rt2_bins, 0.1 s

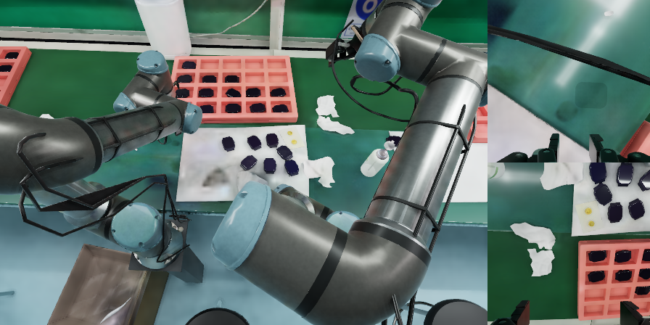R 423 -265 366, 38 10 -92, -5 100 9, 88. L 395 255 70, 0 0 -100, 81 59 0, 33. Camera -185 -14 930, 47 2 -88, 4 -100 0

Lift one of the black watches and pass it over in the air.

0 132 148 113 128 135 132 0 128 128 128 128 128 128 159
